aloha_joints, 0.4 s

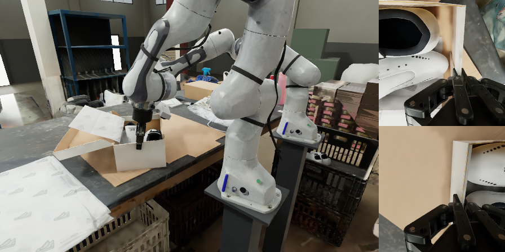R joints 33 56 13 -61 -10 125 -6, 604 235 105, 8 12 -99, -77 64 1, 5. L joints -17 -12 42 -162 36 159 -57, 368 452 113, 11 13 -99, -76 65 0, 5. Camera -290 937 540, 58 -71 -39, -77 -64 1
[-0.288, -0.201, 0.736, -2.825, 0.620, 2.769, -1.000, 0.06, 0.584, 0.982, 0.231, -1.070, -0.181, 2.180, -0.105, 0.06]

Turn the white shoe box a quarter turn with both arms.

[-0.419, -0.136, 0.845, -2.745, 0.438, 2.798, -0.626, 0.00, 0.584, 0.769, 0.171, -1.419, -0.167, 2.329, 0.150, 0.00]
